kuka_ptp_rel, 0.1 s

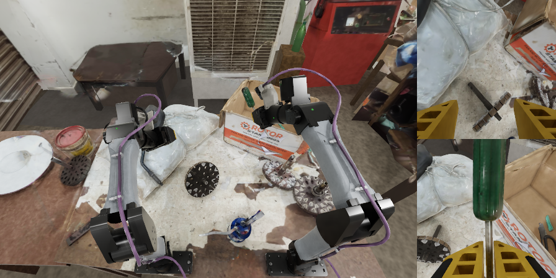R joints 12 91 103 -53 -15 -10, 409 -94 334, 65 41 -64, 51 -86 -4, 5. L joints 14 83 84 -59 32 -5, 357 233 259, 57 -39 -73, 3 -87 49, 52. Camera -106 60 840, 62 2 -78, 2 -100 -1

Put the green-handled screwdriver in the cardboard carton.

R: PTP_REL {A1 -0.89, A2 4.55, A3 5.05, A4 0.60, A5 1.42, A6 0.28}
R: GRIP(0.0)
L: PTP_REL {A1 2.20, A2 0.39, A3 0.15, A4 -1.86, A5 -2.49, A6 0.48}
L: GRIP(52.1)
